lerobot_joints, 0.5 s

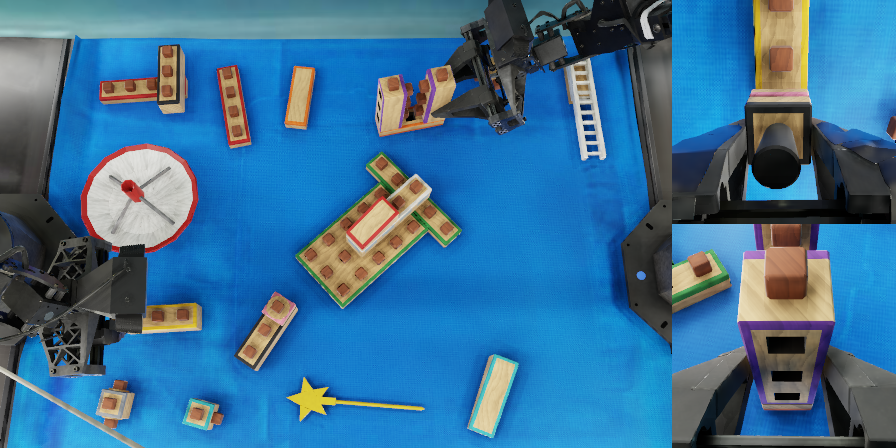R joints -59 21 36 88 56 -140, 240 -125 51, -19 84 -51, 98 21 -2, 31. L joints -26 -28 65 12 40 -40, -65 273 63, 2 -27 -96, -100 -8 1, 30. Camera -174 -5 791, 30 2 -95, 2 -100 -2
{"right_j1.pos": -59.3, "right_j2.pos": 21.0, "right_j3.pos": 36.4, "right_j4.pos": 87.8, "right_j5.pos": 55.7, "right_j6.pos": -140.3, "right_grip.pos": 45, "left_j1.pos": -26.4, "left_j2.pos": -27.9, "left_j3.pos": 64.7, "left_j4.pos": 11.8, "left_j5.pos": 39.8, "left_j6.pos": -39.6, "left_grip.pos": 43}

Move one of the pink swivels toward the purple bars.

{"right_j1.pos": -59.3, "right_j2.pos": 21.0, "right_j3.pos": 36.4, "right_j4.pos": 87.8, "right_j5.pos": 55.7, "right_j6.pos": -140.3, "right_grip.pos": 0, "left_j1.pos": -26.4, "left_j2.pos": -27.2, "left_j3.pos": 65.1, "left_j4.pos": 12.1, "left_j5.pos": 38.6, "left_j6.pos": -39.6, "left_grip.pos": 0}
